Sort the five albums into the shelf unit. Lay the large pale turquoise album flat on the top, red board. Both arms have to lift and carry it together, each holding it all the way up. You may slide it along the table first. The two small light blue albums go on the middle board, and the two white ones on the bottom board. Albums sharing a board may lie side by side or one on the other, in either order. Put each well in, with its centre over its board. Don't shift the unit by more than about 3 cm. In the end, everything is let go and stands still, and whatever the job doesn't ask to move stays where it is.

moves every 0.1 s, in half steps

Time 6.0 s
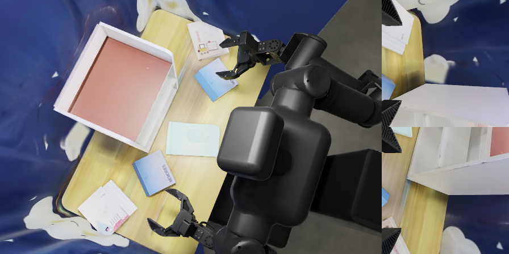C580 R516767361420559510513502599108e635721303 L462769231417530547550501587108e585713169

R500508487497500499494 L509510513498504496495
R501516475494498496494 L518520527496508493500
R502526459490498494478e518466522 L528528542497512490488e466498450
R502532450487498493480e523458531 L533532553496514488490e454502440
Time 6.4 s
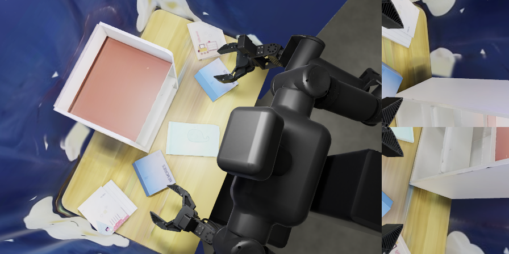C580 R516770355422562507513506599095e637718304 L466774236421535551554501584101e583713165

R505538439487494491485 L539538559495518487493
R503522462491496496494 L523520537499510494500
R501522462491498496482e512472528 L521518537499510494490
R502530450488496495482e514468540 L531532547496512488490e469520478
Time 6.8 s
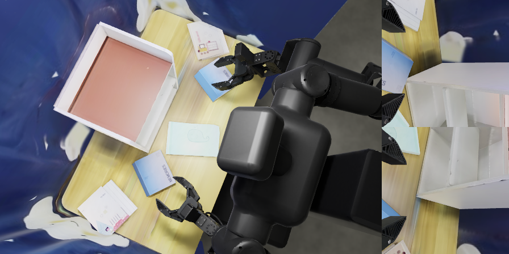C580 R516775347424564501512513599077e639713309 L472780244429542556561498579092e578716160

R506542436487494491486 L536536558495516487492e462528479
R505528462490498494494 L520516539498512492500
R502526459490498494481e503486532 L515516542498510492490
R501532448488496495482e503486541 L519524555496514488491
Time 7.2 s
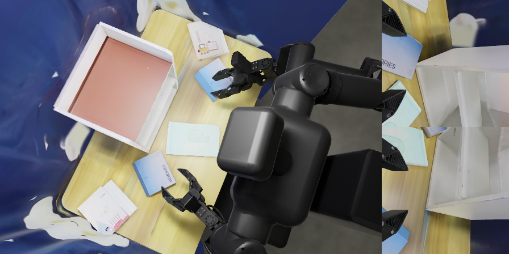C580 R517781337426567494510520597059e640711314 L477786253438550560567495574083e572721159

R504538437485494492486 L522526565498516487493
R505540439485496492477 L514520567498518487477
R500538437485496492480 L511522571495520487479
R501538439485496492486e492514524 L506514569495518487484
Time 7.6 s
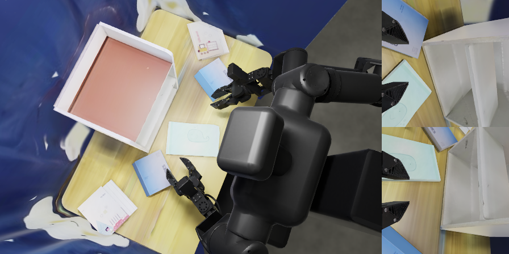C580 R518789325431571485509529595034e639713317 L481793266452559565575490565061e564734163

R499534440486496494477e490514525 L500512572497518486473
R501538439486496494480 L493510575497520486477
R501536439486496494486 L488508573496518488484
R501528453488496495488 L485508573496518488473
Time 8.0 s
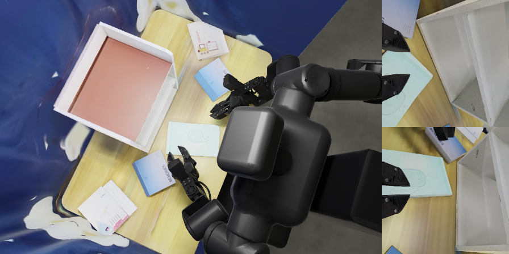C580 R518796313434572476508538592013e637717320 L481797279468566568582483555035e551749173

R498520465492498497492 L488508569498516487477
R499516476494498496495 L486504556497514490483
R501514479 L491504545497512490494
R499508489 L493502530499508494500
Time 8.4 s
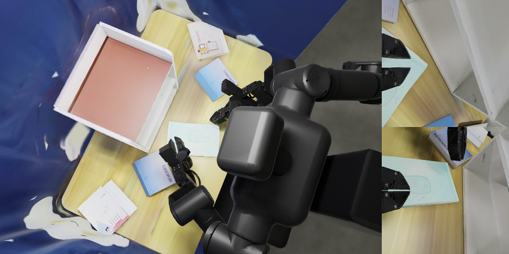C580 R518799308436572473508542591003e636719321 L479798289479570569585478548016e539758184

R499504494e498498514 L495502525500506496490e461512515
Re498498519 L498506523498506496490e460510514
L491506518496504497493
L497504517498504496500
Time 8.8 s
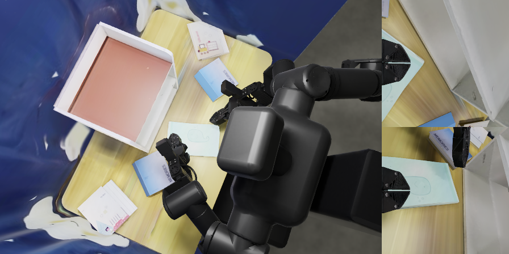C580 R518799308436572473508541591003e635719322 L479799293484571568586476545003e532759188

L499502516
L500502513499504498500
L502504513498504496500e471502504
L500502513500504496500e467502501
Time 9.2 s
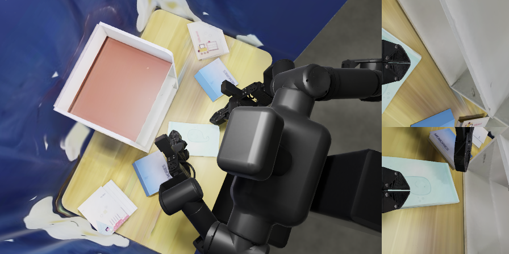C580 R518799308436572473508541591003e635719323 L479799296487571569586474543002e529760190

L492504506
Re498496514 L495502503
Re500496513
hold
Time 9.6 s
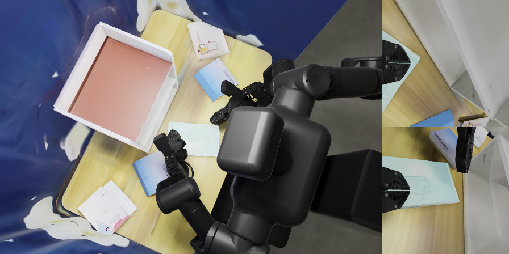C580 R518799308436572473508541591003e635719324 L478800297488572569587474543002e526760190

hold
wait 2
R500506504499500498500 L501506515497502499500
R501510506498500496500 L504512529496502496500
R500518513497500495500 L502516553495500494500
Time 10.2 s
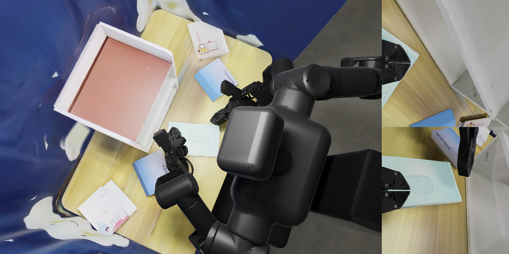C580 R518801308438573472509543590003e635720325 L479802301490574567586473543002e524761195

R499522516496500493500 L501522564493500495500
R497518517499500494500 L503516559494502496500e466504557
R496520518500500496500 L504520556493502495500e462500553
R497528517499500494500 L498528559490500494500
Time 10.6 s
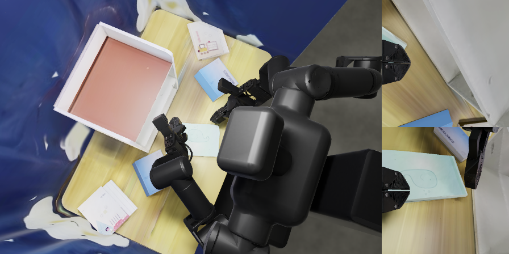C580 R519806311442576470511544589003e632723326 L480806312493578563585472544002e519762207

R498522514497500495500 L502520548493500495500
R495528512 L500528527
R496540509 L496544511e471498479
R498550505 L502554504e465498466
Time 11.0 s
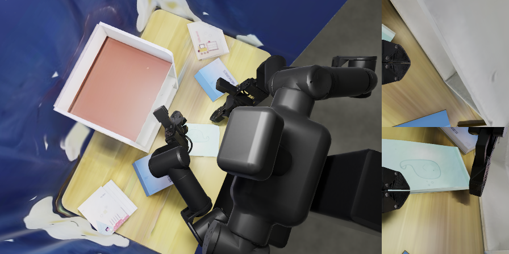C580 R519813313443576469512545589003e630727327 L480813319494579562584471545002e516762211

R497550504 L494556496
R493530490 L494534474500498500500
R488508477 L491512451500494500500
R483498471 L488502437500492500500
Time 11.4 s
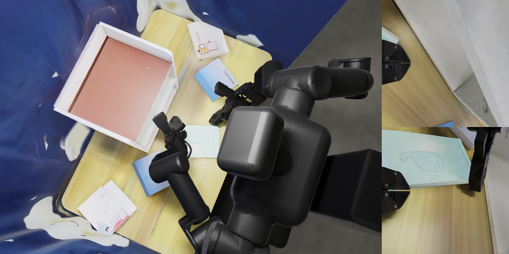C580 R518818310443576469512545589003e628729327 L479818313493579562583471547002e514761203

R485498470 L489502434500492500500e500494433
R485498470 L491504428498490501500e503492427
R484496468 L487506421496488502500
R486498478 L495506442498490501500
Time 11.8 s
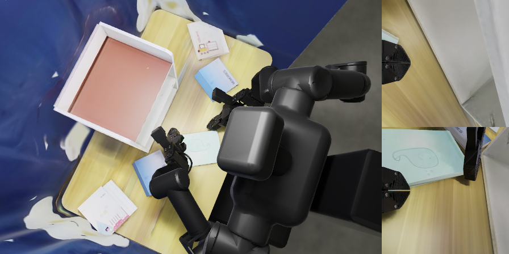C580 R516818304443576469512545589003e627732324 L477818300488578561580471552002e517760191

R486498478 L499506440500490500500
R486498476 L502506429500488500500
R487498475 L501506428497488499500
R489498474 L509506428497488499500
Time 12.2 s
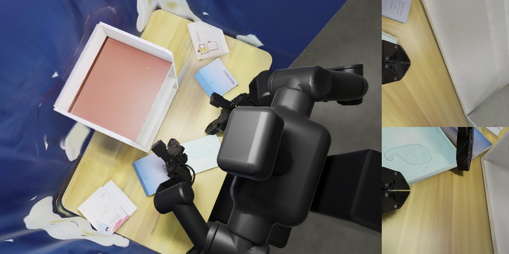C580 R514818300443576469512545589003e626734322 L477818288483578560576471558002e523757181

R490498471 L513506424497488499500
R490498471 L516506425497488499500
R492498471 L519506427497488499500
R494496470 L526504427500488500500
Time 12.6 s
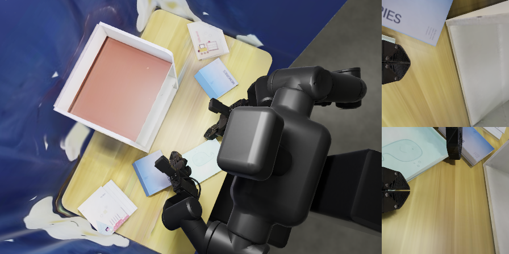C580 R513819294443576469512544589003e625735320 L479818275478578558570471565002e532752169

R496496471 L527504430499488498500
R499496471 L535506431497488499500
R500498469 L537504432497488499500
R503498470 L540504437497490499500
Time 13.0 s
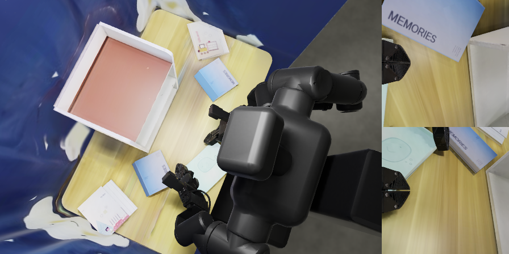C580 R513818288443576469512544589003e625735317 L485818262473578556564471571002e542743159

R505498470 L543504438497490499500
R510498470 L548502440499488498500
R509498473 L543504452499490498500
R510500475 L544504458499492498500
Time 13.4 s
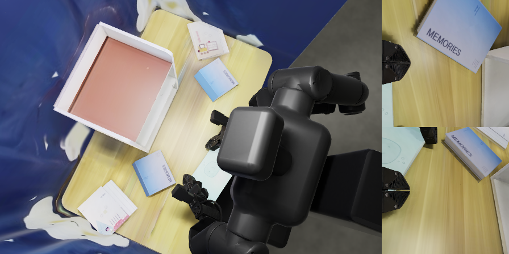C580 R514818283443576469512545589003e626734316 L493818252469579553558472576002e551732152

R511500477 L545500460500492500500
R514500475 L550502457499492498500
R516500474 L551502459499492498500
R506480486e506492508 L525478478506496512500
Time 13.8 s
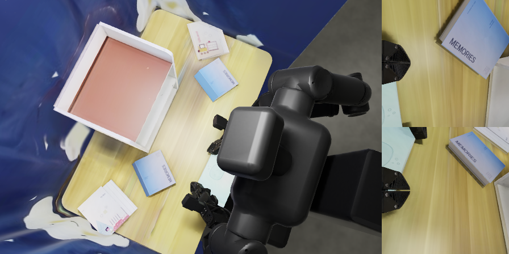C580 R517817279443576469512545589003e628732314 L500817244463577552555472579002e558722148

R496458497e504494512 L502458495512500528500
R504454503495504503506 L511458495517496520506
R521464501488510504506 L531468486521492505506
R554484495480518501510 L548478471522488491510
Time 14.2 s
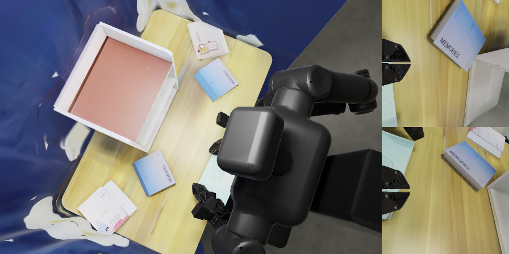C580 R518809278439573468515551585007e632726315 L502809243453565560554467577006e563712146

R568492493477522503508 L559486461523486479509
R585504491473522500512 L565490456523486475513
R585504491473522500509 L563488457524486477509
R581504492475522499513 L563488457526484476513
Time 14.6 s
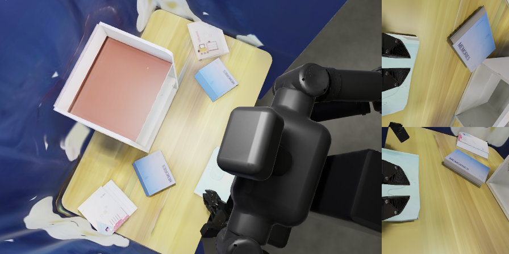C580 R532808276432564464525567570020e640710312 L514805236457560568539445574019e566701145

R578502490473524500509 L562488458526484476510
R571502493473524500513 L556492460524486477513
R564504494473524500509 L552494465524486477509
R555504497474524502512 L544498471524484477512
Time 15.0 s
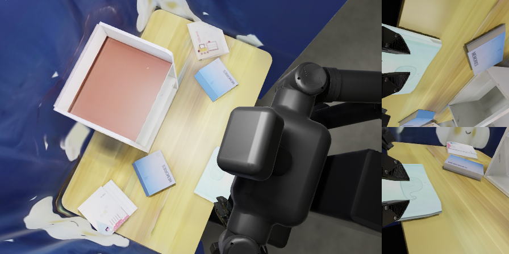C580 R544807274424554464534580550033e642701307 L525803229459553574519426564033e567695144

R550506497474522502508e503486496 L538502474524484477508
R540506500475522504511e500496504 L532504479527486478511
R534504496475522504508 L529508483527486478508
R529504495474522502511 L524510486527486478511
